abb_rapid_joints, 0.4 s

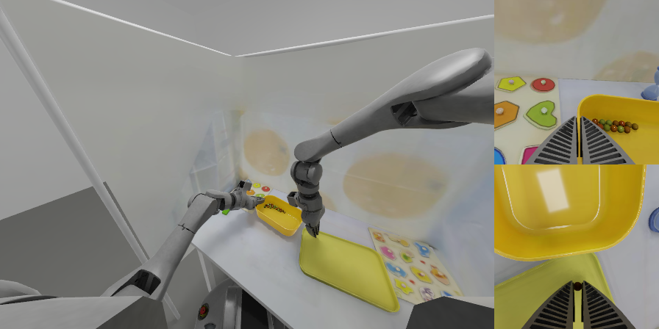R joints 48 -27 -146 -103 138 -56 -32, 277 -275 38, 0 -31 -95, 66 -71 24, 10. L joints 57 13 20 -102 -14 50 -25, 479 -62 53, 57 -66 -49, -68 -71 17, 4. Base. Camera -126 24 592, 89 0 -46, 0 -100 0
T_ROB_R: MoveAbsJ [48.3,-26.7,-145.8,-102.6,137.5,-56.3,-32.2], vmax, fine, tool0;
T_ROB_R: g_MoveTo 10.3;
T_ROB_L: MoveAbsJ [57.2,12.9,19.7,-102.3,-13.9,50.4,-25.1], vmax, fine, tool0;
T_ROB_L: g_MoveTo 3.8;
Set_base [0.0,0.0,0.0];

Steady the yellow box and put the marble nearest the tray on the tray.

T_ROB_R: MoveAbsJ [47.3,-26.6,-145.9,-102.3,137.5,-55.6,-32.3], vmax, fine, tool0;
T_ROB_R: g_MoveTo 6.1;
T_ROB_L: g_MoveTo 0.0;
Set_base [-0.2,-0.1,0.0];
